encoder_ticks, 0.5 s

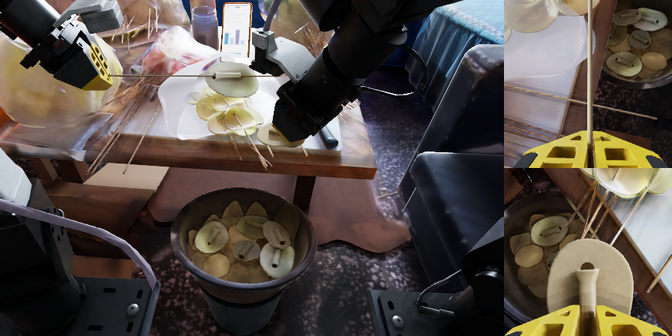R joints 39 74 47 -34 -4 -13, 230 -28 533, 31 35 -88, 79 -62 3, 8. L joints 22 97 74 -75 34 104, 286 249 564, 11 -56 -82, -98 -19 0, 1. Camera -138 19 798, 73 1 -69, 3 -100 3
2491,2895,2578,1656,2003,1905,8,2300,3148,2887,1192,2436,3227,1

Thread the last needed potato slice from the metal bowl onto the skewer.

2136,3060,2710,1499,1638,971,0,2300,3148,2887,1192,2436,3227,0
